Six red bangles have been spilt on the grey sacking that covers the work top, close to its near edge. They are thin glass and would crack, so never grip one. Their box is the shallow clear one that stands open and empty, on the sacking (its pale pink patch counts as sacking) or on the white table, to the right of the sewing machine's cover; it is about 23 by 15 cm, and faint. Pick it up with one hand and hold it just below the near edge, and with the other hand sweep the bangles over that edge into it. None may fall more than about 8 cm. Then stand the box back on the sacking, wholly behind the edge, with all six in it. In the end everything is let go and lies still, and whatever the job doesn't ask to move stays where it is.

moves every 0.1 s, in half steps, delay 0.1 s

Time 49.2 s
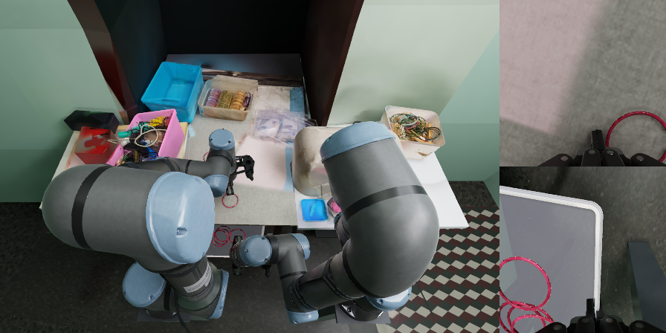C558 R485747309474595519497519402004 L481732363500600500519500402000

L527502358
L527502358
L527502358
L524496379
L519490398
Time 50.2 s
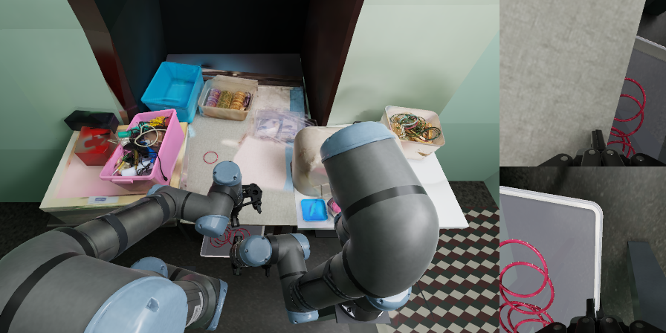C558 R485747309474595519497519402004 L485728340500600500521500402000

L425494695500486500500
L419498708500486500500
L414500715500484500500
L411502718500484500500
L411502718500484500500
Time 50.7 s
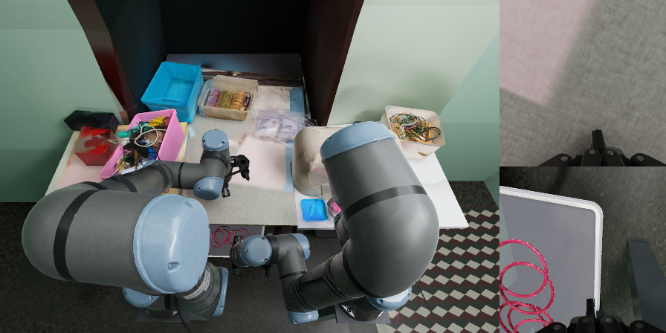C558 R485747309474595519497519402004 L474727370500600500528500404000

L411502718500484500500
L411502718500484500500
L414506715500486500500
L414508709500486500500
L429516677500490500500
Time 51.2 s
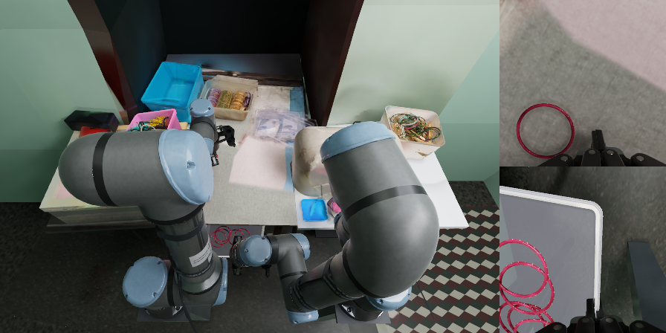C558 R485747309474595519497519402004 L461727403500600500536500407000

L442524642500492500500
L460522596
L476518559
L487512531
L494506515
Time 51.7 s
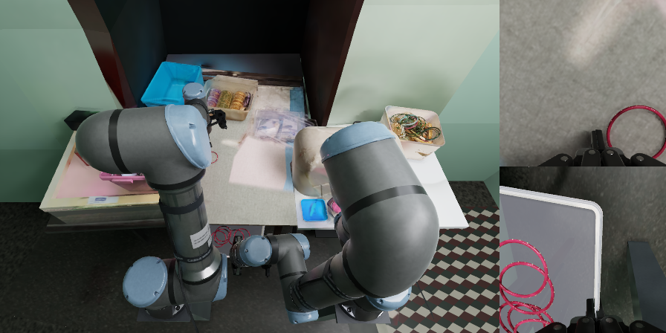C558 R485747309474595519497519402004 L454730420500600500539500408000

L498504507
L500502503
L501502502
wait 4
L504504499499510498500
L507508499499518498500
L513508487500518500500
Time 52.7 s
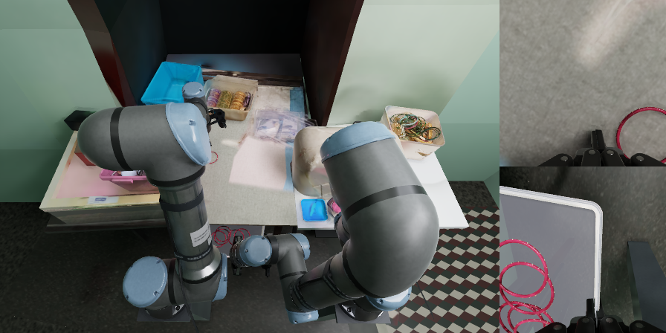C558 R485747309474595519497519402004 L453731421500600500538500407000

L515506474500514500500
L522504448500510500500
L528502424
L536500402
L540500386
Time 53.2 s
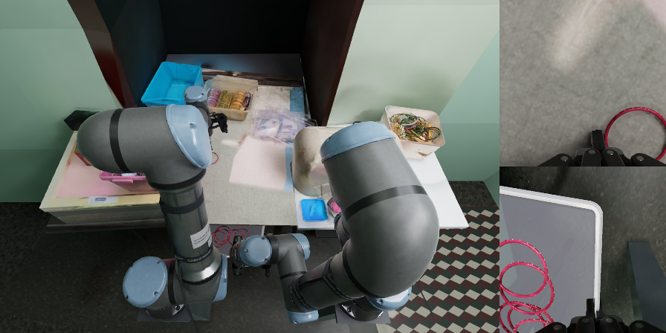C558 R485747309474595519497519402004 L456732414500600500532500405000

L544500375
L546500368
L546500365
L547500362
L547500362
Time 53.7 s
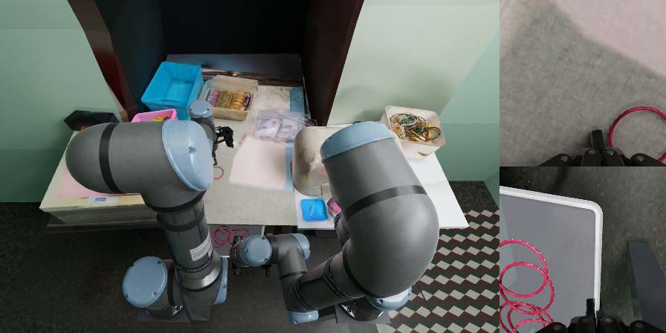C558 R485747309474595519497519402004 L464732393500600500532500405000

L545500361
L545500361
L545500361
L547500362
L547500362
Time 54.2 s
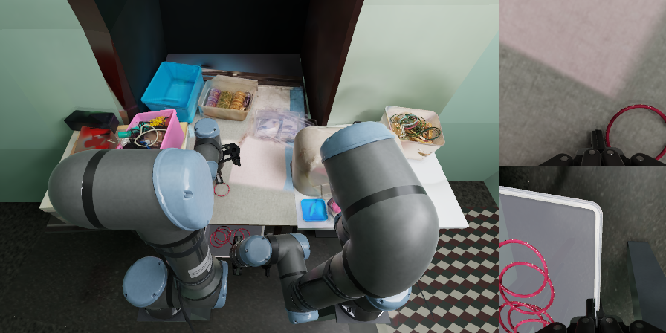C558 R485747309474595519497519402004 L470732375500600500532500405000

L547500362
L545500361
L545502361
L545502361
L545502361
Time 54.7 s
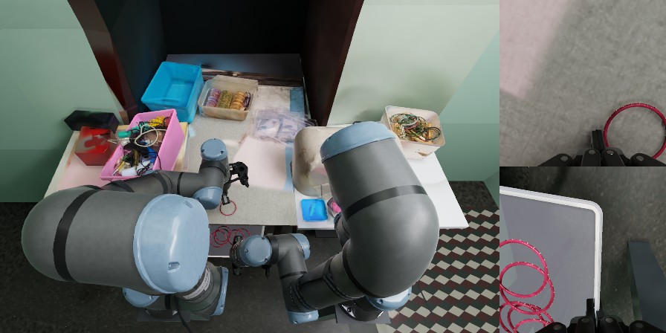C558 R485747309474595519497519402004 L477732354500600500532500405000

L545502361
L539496381
L530490402
L513478453
L499468498
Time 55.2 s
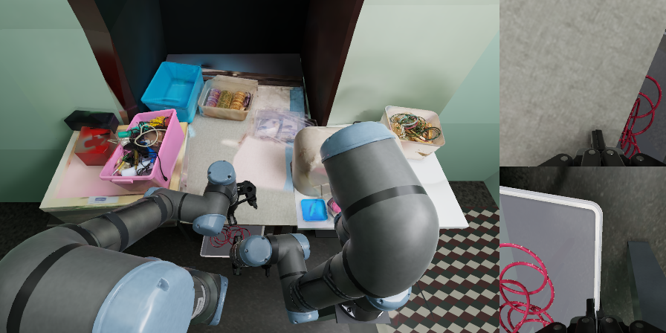C558 R485747309474595519497519402004 L483731337500600500532500405000

L465442545500490500500
L434418581500482500500
L408398602500472500500
L392386614500468500500
L381380617500464500500
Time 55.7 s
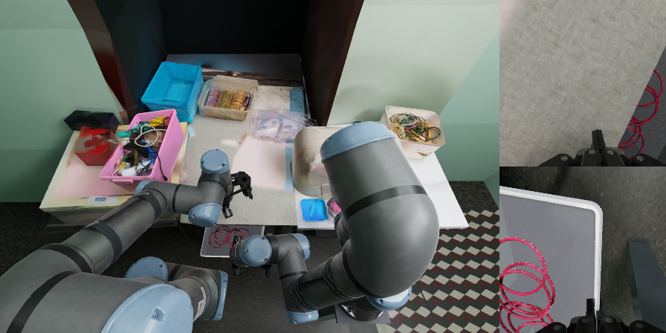C558 R485747309474595519497519402004 L475721346500600499539499408000

L378378620500464500500
L376378619500462500500
L376378619500462500500
L391394604500468500500
L408410587500472500500
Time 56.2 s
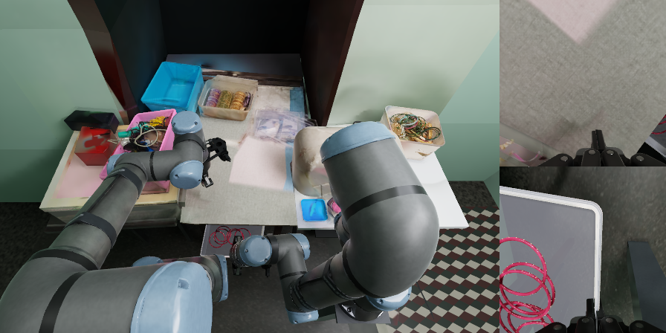C558 R485747309474595519497519402004 L457703364500600499556499417000

L438438560500482500500
L460460536500488500500
L478478521501494502500
L489490509
L494494505
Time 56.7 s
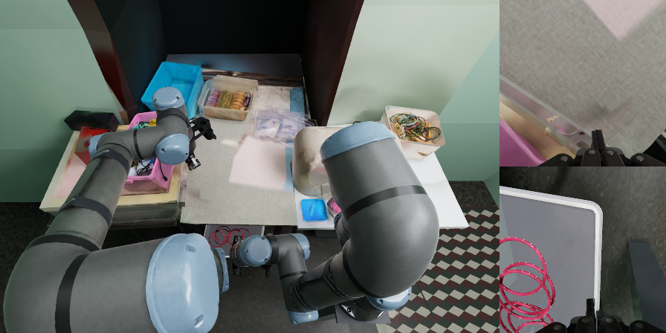C558 R485747309474595519497519402004 L450695372500600500562500422000

L497498503
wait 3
R512500483
R525500464
R539500444
R548500429
R553498420
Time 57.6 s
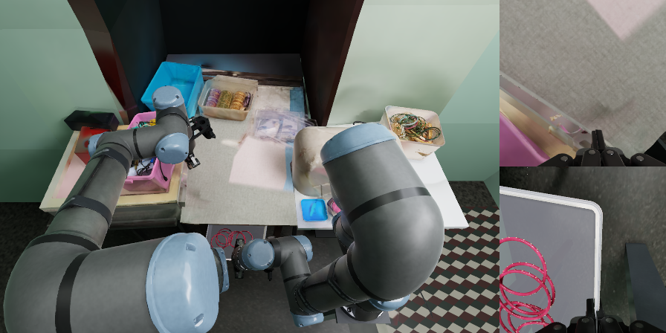C558 R488747304475595519497519402004 L449695372500600500562500422000

R556498417
R549466431
R542436447
R529402466
R520378481
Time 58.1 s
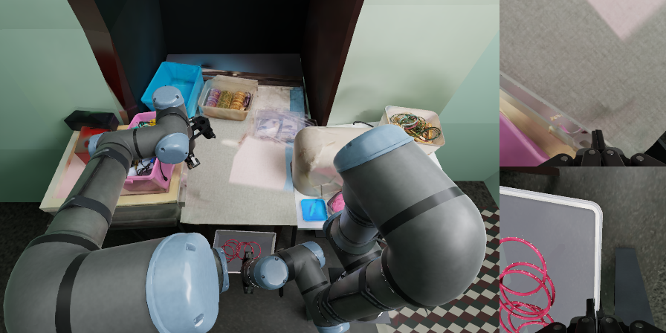C558 R495742294474595519497519402004 L449695372500600500562500422000

R516362497
R509354508
R508382556
R507412599
R506448641
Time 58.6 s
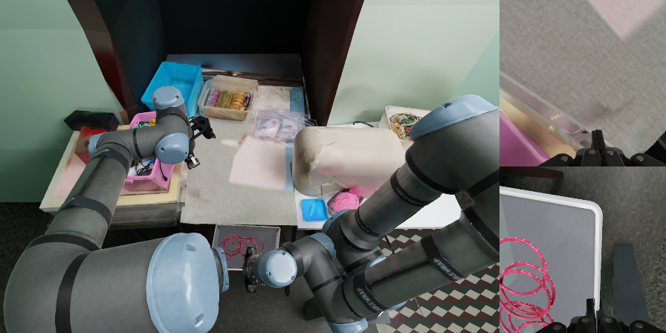C558 R496723296474595519497519402004 L449695372500600500562500422000

R505472668
R502488683
R501498692
R501502692
R501506692
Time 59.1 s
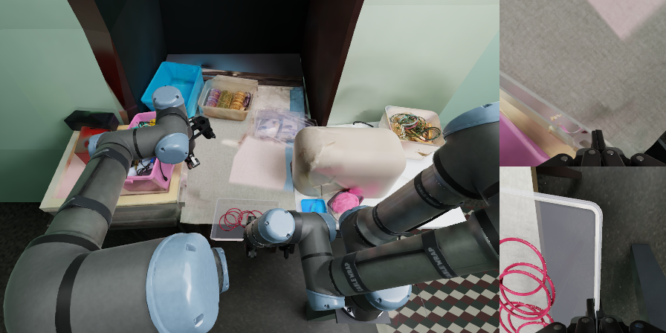C558 R497720322475595519497519402004 L449695372500600500562500422000

R501518661
R501530632
R502544590
R501552557
R501544533
